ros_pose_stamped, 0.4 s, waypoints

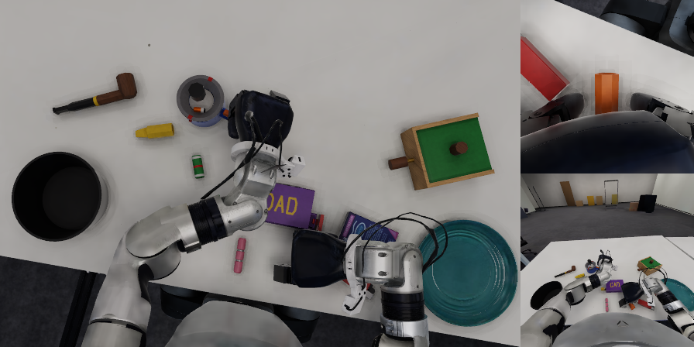R 169 -81 12, -20 -9 -98, -41 91 0, 44, tips -21 54 120, -22 113 120, -53 46 56. L 381 56 40, 5 21 -98, 97 -25 0, 35, tips 9 63 124, 15 114 123, 51 52 62. Camera 234 20 751, 10 2 -99, 22 -98 0
right_pose: {position: {x: 0.1687, y: -0.0814, z: 0.0117}, orientation: {x: 0.206, y: -0.972, z: 0.023, w: 0.106}}
right_gripper: {position: 0.0444}
right_thumb: {thumb_x: -0.0207, thumb_y: 0.0544, thumb_z: 0.1200}
right_index: {index_x: -0.0225, index_y: 0.1135, index_z: 0.1201}
right_middle: {middle_x: -0.0527, middle_y: 0.0464, middle_z: 0.0557}
left_pose: {position: {x: 0.3809, y: 0.0558, z: 0.0399}, orientation: {x: -0.787, y: -0.607, z: -0.087, w: 0.068}}
left_gripper: {position: 0.0353}
left_thumb: {thumb_x: 0.0086, thumb_y: 0.0632, thumb_z: 0.1239}
left_index: {index_x: 0.0146, index_y: 0.1142, index_z: 0.1230}
left_middle: {middle_x: 0.0507, middle_y: 0.0519, middle_z: 0.0617}

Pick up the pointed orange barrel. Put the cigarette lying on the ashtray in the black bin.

right_pose: {position: {x: 0.1682, y: -0.0810, z: 0.0112}, orientation: {x: 0.207, y: -0.972, z: 0.024, w: 0.107}}
right_gripper: {position: 0.0000}
right_thumb: {thumb_x: -0.0200, thumb_y: 0.0604, thumb_z: 0.1193}
right_index: {index_x: -0.0211, index_y: 0.1083, index_z: 0.1196}
left_pose: {position: {x: 0.3797, y: 0.0553, z: 0.0386}, orientation: {x: -0.788, y: -0.607, z: -0.084, w: 0.069}}
left_gripper: {position: 0.0000}
left_thumb: {thumb_x: 0.0071, thumb_y: 0.0687, thumb_z: 0.1228}
left_index: {index_x: 0.0133, index_y: 0.1092, index_z: 0.1221}
